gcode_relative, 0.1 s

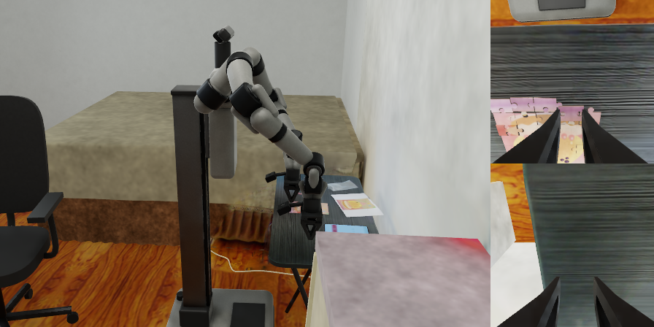R 345 -366 81, 1 0 -100, 5 100 0, 28. L 300 31 28, -1 1 -100, 5 100 1, 18. Base. Camera 208 -1732 822, -5 94 -34, 100 6 0

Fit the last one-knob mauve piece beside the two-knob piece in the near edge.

T1 G91 G1 X0.0 Y0.0 Z0.0 A0.0 B0.0 C0.0 S27.1
T2 G91 G1 X-1.3 Y-0.4 Z-1.6 A0.0 B0.0 C0.0 S10.3
